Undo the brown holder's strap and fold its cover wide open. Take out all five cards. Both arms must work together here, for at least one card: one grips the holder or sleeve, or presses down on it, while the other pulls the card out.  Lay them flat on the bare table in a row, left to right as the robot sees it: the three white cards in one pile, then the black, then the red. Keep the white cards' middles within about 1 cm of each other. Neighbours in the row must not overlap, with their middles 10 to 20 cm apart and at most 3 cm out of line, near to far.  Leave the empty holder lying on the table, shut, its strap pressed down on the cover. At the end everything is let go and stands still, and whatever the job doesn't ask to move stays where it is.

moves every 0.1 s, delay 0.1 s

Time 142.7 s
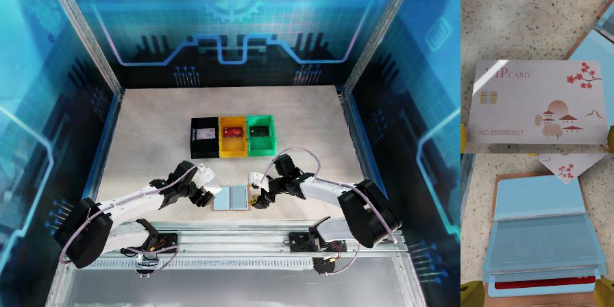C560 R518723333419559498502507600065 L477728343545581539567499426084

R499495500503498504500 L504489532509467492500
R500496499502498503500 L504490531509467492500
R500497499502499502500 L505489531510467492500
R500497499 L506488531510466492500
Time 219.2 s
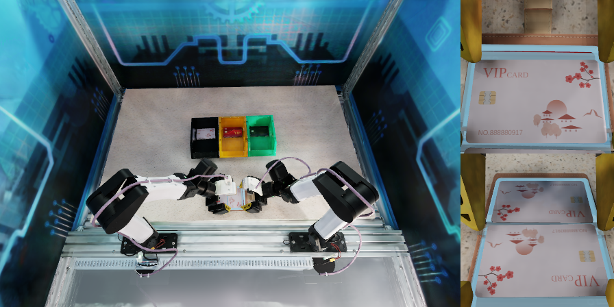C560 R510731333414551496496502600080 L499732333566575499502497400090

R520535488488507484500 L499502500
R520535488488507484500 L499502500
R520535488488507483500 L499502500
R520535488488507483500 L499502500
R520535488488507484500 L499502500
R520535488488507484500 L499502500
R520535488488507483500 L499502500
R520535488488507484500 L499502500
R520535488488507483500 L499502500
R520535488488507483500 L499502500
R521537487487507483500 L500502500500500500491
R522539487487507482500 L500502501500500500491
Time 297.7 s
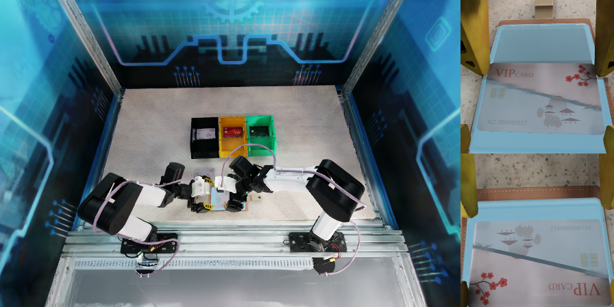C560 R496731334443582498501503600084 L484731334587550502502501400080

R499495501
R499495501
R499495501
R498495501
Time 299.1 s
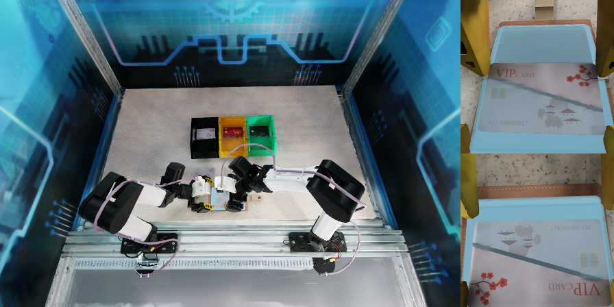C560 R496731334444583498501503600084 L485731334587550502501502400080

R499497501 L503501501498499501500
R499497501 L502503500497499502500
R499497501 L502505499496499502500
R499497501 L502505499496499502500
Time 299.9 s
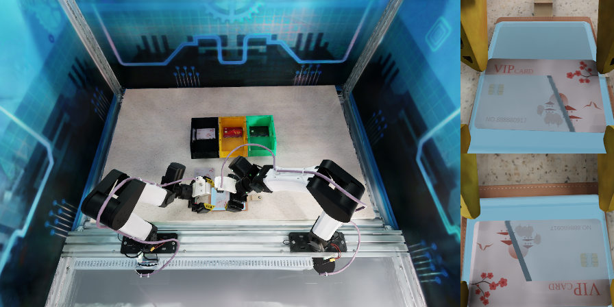C560 R496731334445583499501502600084 L485732334587550501502500400080

R497495501500500503500 L500509497495499504500
R496494501500500503500 L499511496495499505500
R495493501500500504500 L497513495494498507500
R495492501500500504500 L496515494493498508500
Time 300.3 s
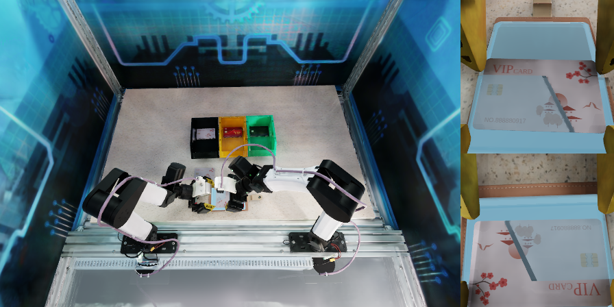C560 R496731334445583499500502600084 L485732334587549501502499400080

R494492502500500504500 L494517493493497509500
R494492502500500504500 L494517494493497509500
R494492502500500504500 L495516494493497508500
R494492502500500504500 L495516494493497508500
R494492502500500504500 L495516494493497508500
R494492502500500504500 L495516494494498508500
R494492502500500504500 L495517494493498509500
R494492501500500504500 L495517494493498509500
R494492501500499504500 L495516494494498508500
R494492501500499504500 L495516494494497508500
R494492501500499504500 L495516494494498508500
R494492500500499504500 L494516494494498509500
R494492500500499504500 L494517494493497509500
R494493500500499504500 L495516494494497508500
R494492500500499504500 L495516494494498508500
R494492500500499504500 L495516494494498509500
R494492500500499504500 L494517494493497509500
R494493500500499504500 L495516494494497508500
R494493500500499504500 L495516494494497508500
R494493500500499504500 L494516494494497509500
R494493500500499504500 L494517494493498509500
R494493500500499504500 L494517494493498509500
R494493500500499504500 L495516494494497509500
R494493501500499504500 L495516494494497509500
R494493500500499504500 L494516494494497509500
R496495500500499503500 L493518494493497509500
R499498499499500501500 L493519493493497510500
R501498499 L492520493493497511500
R502499499 L491522492492496511500
R505499499 L491522492492496511500
R507500499 L491522492492496511500
R510502498 L491522492492496511500
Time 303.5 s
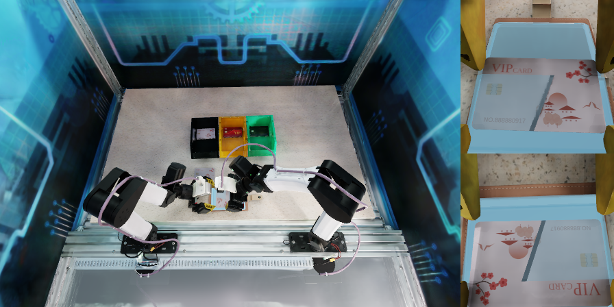C560 R496730334444583498501502600084 L485732334588548500501498400080

R513503499 L491522492492496511500
R513505498 L491522492492496512500
R511507498 L490523492492496512500
R512514497500499496500 L491521491492497511500
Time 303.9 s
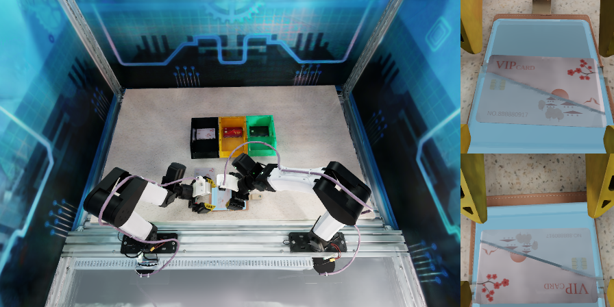C560 R496724334437578498500502600081 L485732334587549501502498400080

R515524496499500492500 L491520491492497511500
R517527497499501491500 L491521492492497511500
R500500500500500500500 L500500500500500500500
hold
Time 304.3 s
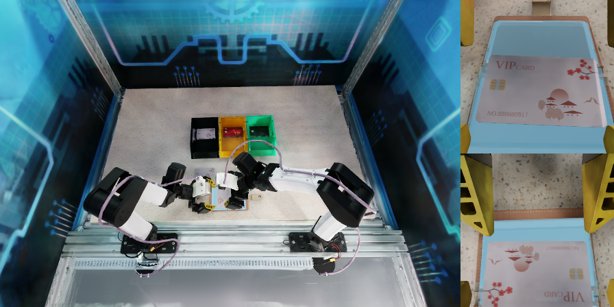C560 R495723334436577497499503600081 L485732334587549501502499400080

R501502501
R504510502501501496500 L500502498
R508517502500502494500 L500502498
R509519502500502493500 L500502498
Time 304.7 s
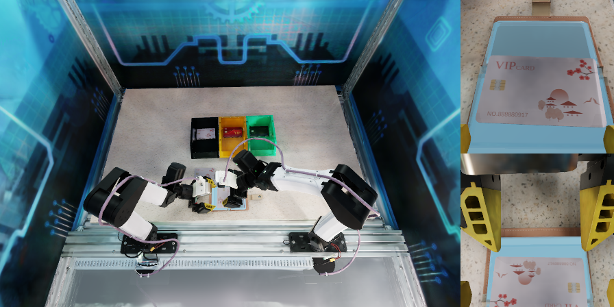C560 R493719334432573496497502600081 L485732334587549501501499400080

R509519502500502493500 L500502498
R512523503502503494514 L500502498
R514526503503503494509 L500502498
R518530503504504495500 L500502498
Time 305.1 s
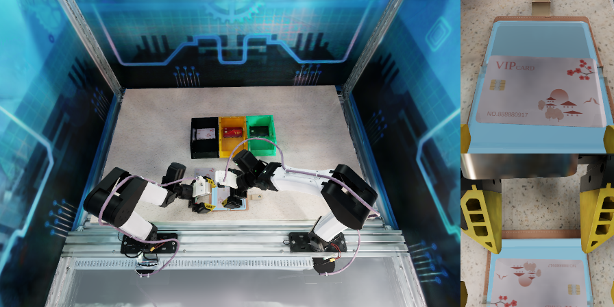C560 R492718334430571498497500600091 L485732334587549501501499400080

R522534502504504494500 L500502498
R523536503504504494500 L500502498
R521534505505504494500 L500502498
R519531504504504494500 L500502499
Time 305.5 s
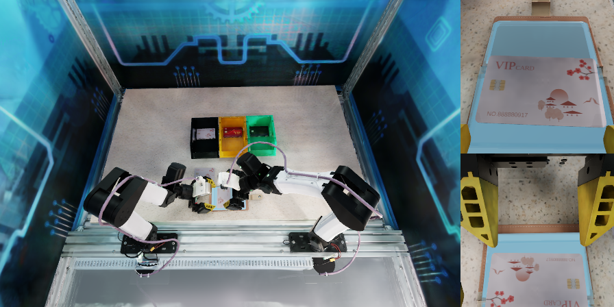C560 R495722334428570500499498600091 L485732334587549501501499400080

R517530503503503492500
R516531502502503491500
R517532501501503490500
R518536500500503488500 L499502499
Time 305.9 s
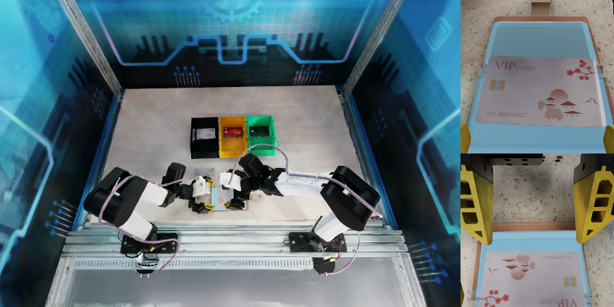C560 R495721335427568502499497600091 L485732334587549500501499400080

R520540499499503487500
R520541499498503487500
R520540499498503487500
R520541499498503487500
R520540498498503487500
R520540498498503487500
R520540498498503487500
R520540498498503487500
R520540498498503487500
R519536499499503488500
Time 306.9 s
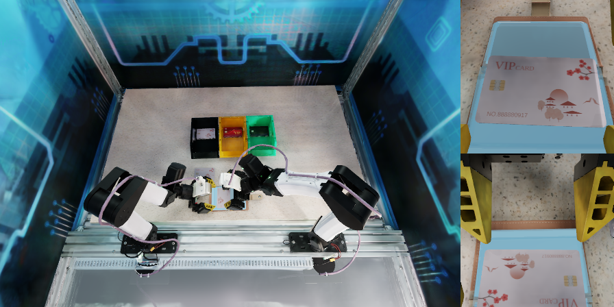C560 R496726334430571500499499600091 L485732334587549500501499400080

R514523502501502491500
R507511504502502495500
R504505504502501496500
R504505503502501497500
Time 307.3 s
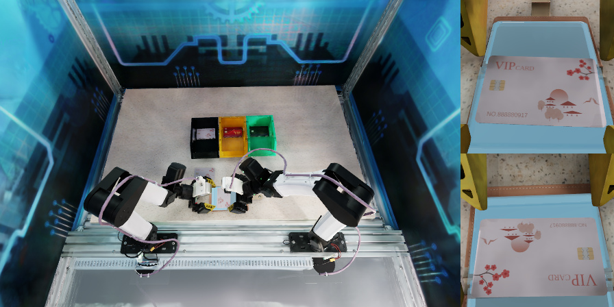C560 R499730334433574501501500600091 L485732334587549500501499400080

R504505503502501497500
R504505503502501497500
R504505503502501497500
R504505503502501497500
R504505503501501497500
R503505502501501497500
R503504501
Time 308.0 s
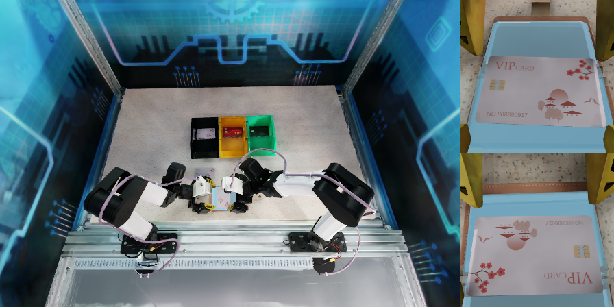C560 R499730334434575502501498600091 L485732334587549500501499400080

R502504500
R502503500
R502503499
R502503499
R502503499
R502503499
R501499500500500499500
R500495501501500500500
R498494499500499501500
R495493498499499503500
R494492498498498503500
R494494498498499503500
R494495497498499502500
R495496497498499502500
R495497497497499502500
R495497498497499502500
R495497498497499502500
R495497497497499502500
R495497497497499502500
R495497497497499502500
R495497497498499502500
R495497497498499502500
R495497498498499502500
R495497498498499502500
R495497498498499502500
R495497498498499502500
R495497498498499502500
R495496498498499502500
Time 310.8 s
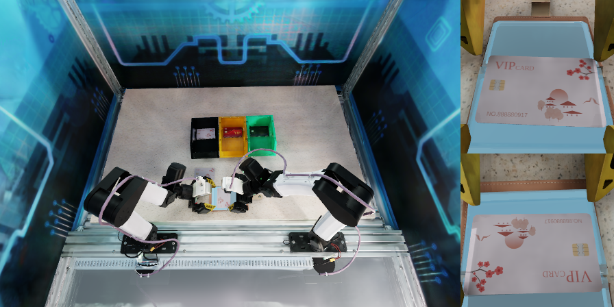C560 R499731334434575502501498600091 L485732334587549500501499400080

R496496499
R497496500
R497496500
R496496500
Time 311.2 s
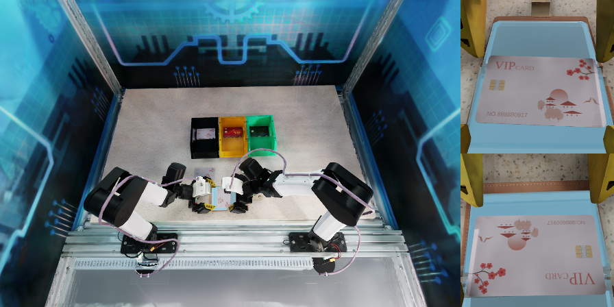C560 R499731334434575501500500600091 L485732334587549501501499400080

R496496500
R497496500
R497496501
R497496501
R497496500
R497496500
R497496501
R498496501
R496494501
R494493500500500502500
R495493500
R496494500
R496496499
R497497499
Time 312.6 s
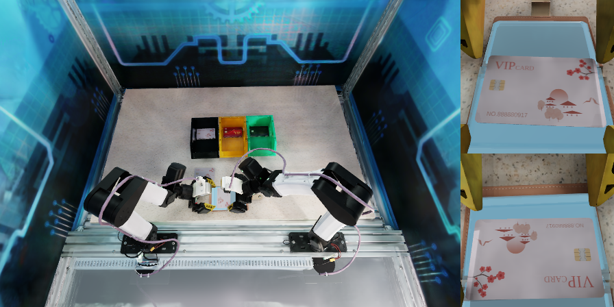C560 R498730334433575501501500600091 L485732334587549501501499400080

R497497499
R497497499
R497497499
R497497499
R497497499
R497497499
R497497499
R497498499
R498498500
hold
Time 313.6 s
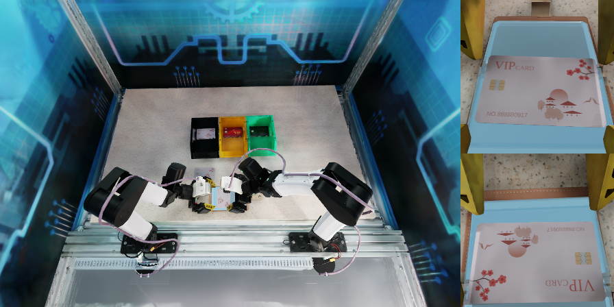C560 R498730334433574500501500600091 L485732334587549501501499400080

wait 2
R500501500500500499500
R500502500
R501503500499500499500
R501505500
R501506499499500498500
R501506499
R501504500
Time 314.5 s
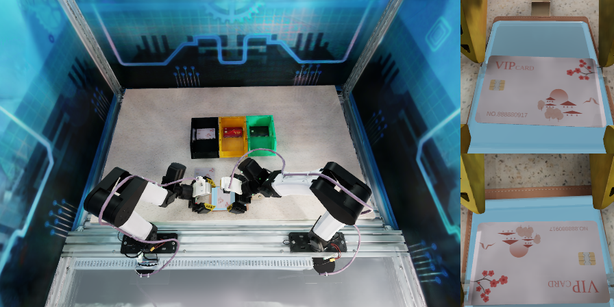C560 R498731334433574500500501600091 L485732334587549501501499400080

R502504500
R502504500
R502504499
R502504500
R502504500
R502504499
R502504499
R502504500
R502504500
R502504499
R502504499
R502504499
R502504499
R502504499
R502504499
R502504499
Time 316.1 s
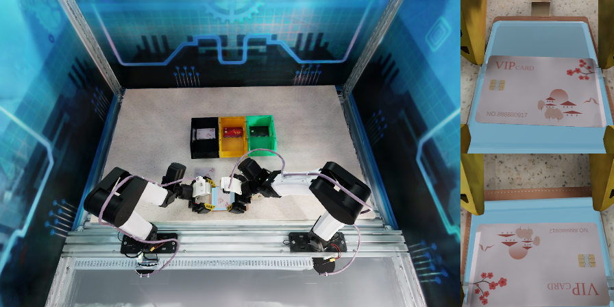C560 R497731334433574500500500600091 L485732334587549501501499400080

R503503500
R503503500
R503503499
R503503500
R503503499
R503503500
R503503499
R503503500
R505506498497501497500
R507509498496502496500
R507509497496502496500
R509511496496502495500
R511513495495502493500
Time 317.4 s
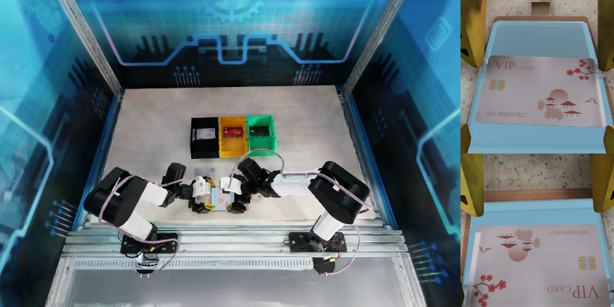C560 R497731334433574500500501600088 L485732334587549501501499400080

R513515494495502492500
R515517493494503491500
R515517493494503492500
R515517493495503492500
R515517493495503492500
R515517493495502492500
R515517493495502492500
R515517493495502492500
R515517493495502492500
R515517493495502492500
R514516494495502492500
R514516494495502492490
R514516494495502492490
R514516494495503492495
R514516495495503492500
R514516495495503492500
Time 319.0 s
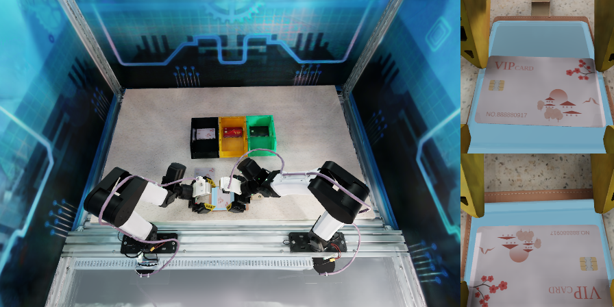C560 R497731334433574499500501600084 L485732334587549501501499400080

R514516495495503492500
R514516495495503492500
R514516495495503492500
R514516495495503492500
R514516495495503492500
R514516495495503492500
R514516495495503492500
R514516495495503492500
R514516495495503492500
R514516495495503492500
R514516495496503492500
R514516495495503492500
R514516495495503492500
R513514495496503493500 L499503499499500501500
R512512496496502493500 L498505498498499502500
R512512496496502493500 L498505498498499502500
R512511496497502494500 L497507497497499503500
R511509497497502494500 L495509496496499504500
R510507497497502495500 L494511496495498505500
R509506498498502496500 L494513495495498506500
R509506498498502496500 L494513495495498506500
R509506498498502495500 L493513495495498506500
R510507497497502495500 L493513495495498506500
R510507497497502495500 L494513495495498506500
R510506498497502495500 L494513495495498506500
R510506498498502495500 L493513495495498506500
R509506498498502495500 L493513495495498506500
R509506498498502496500 L494513495495498506500
R509506498498502496500 L494513495495498506500
R510506498498502495500 L493513495495498505500
R510507497497502495500 L494513495495498506500
R510507497497502495500 L494513495495498506500
R510506498497502495500 L493513495495498506500
R510506498498502495500 L493513495495498506500
R509506498498502496500 L494513495495498505500
R509506498498502496500 L494513495495498505500
R509506498498502495500 L494513495495498506500
R510507497497502495500 L494513495495498506500
R510507497497502495500 L494513495495498505500
R510506497497502495500 L494513495495498505500
R510506498497502495500 L493513495495498506500
R509506498498502495500 L494513495495498506500
R509506498498502496500 L494513495495498506500
R509506498498502496500 L494513495495498505500
R509506498498502495500 L494513495495498506500
R511506497497502495500 L494513495495498506500
R512506497497502495500 L494513495495498505500
R512505498498502495500 L494513495495498505500
R513505498498502496500 L494513495495498506500
R514505497498502496500 L494513495495498506500
R515505497498501496500 L494513495495498505500
R516505496498501495500 L494513495495498505500
R517505496498501495500 L494513495495498506500
R518505496497501496500 L494513495495498506500
R519505496497502496500 L494513495495498506500
R519505496497502495500 L494513495495498506500
R519505496498502495500 L494513495495498505500
R518505496498502495500 L493513495495498506500
R518505496498502495500 L494513495495498506500
R518505497498502495500 L494513495495498506500
R518505496498502495500 L494513495495498505500
R518505496498502495500 L494513495495498505500
R518505496497502495500 L494513495495498506500
R518505497497502495500 L494513495495498505500
R518505496497502495500 L494513495495498506500
R518505496498502495500 L494513495495498506500
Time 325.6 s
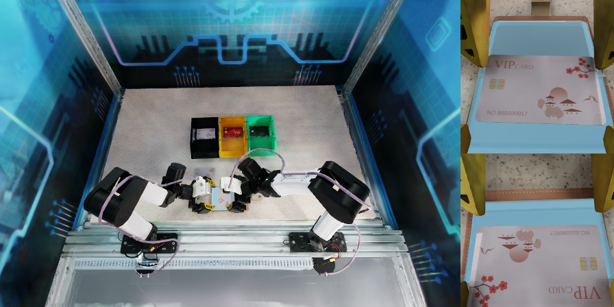C560 R497731334432574499499501600084 L485732334587549501501499400080

R518505496498502495500 L494513495495498505500
R518505496498502495500 L494513495495498505500
R518505496498502495500 L494513495495498506500
R518505496498502495500 L494513495495498506500
R500500500500500500500 L493513495495498506500
R500500500 L493513495495498506500
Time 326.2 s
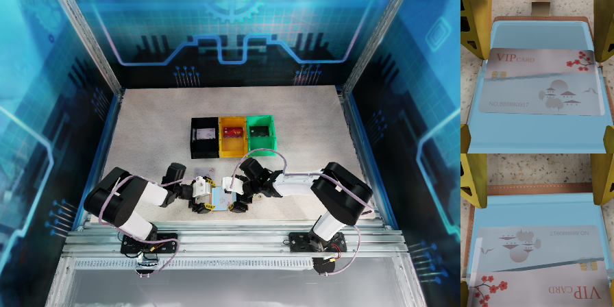C560 R500731333433574499500501600084 L485732334587549501501499400080

R497500500 L493513495495498506500
R497500500 L494513495495498506500
R498501500 L493513495495498506500
R499501500502498501500 L493513495495498506500
R500501500 L493513495495498506500
R501501500 L494513495495498506500
R503501500 L493513495495498506500
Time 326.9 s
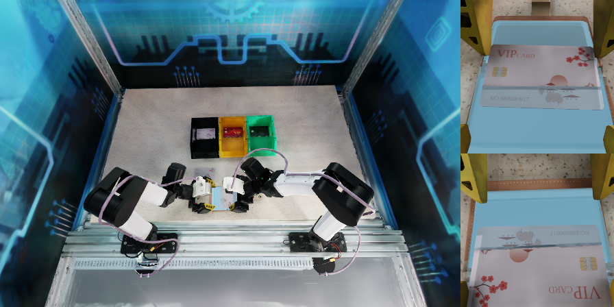C560 R500731333433574499500501600084 L485732334587549501501499400080

R504501500 L493513495495498506500
R504501500 L493513495495498506500
R505500500 L494513495495498506500
R505500500 L493513495495498506500
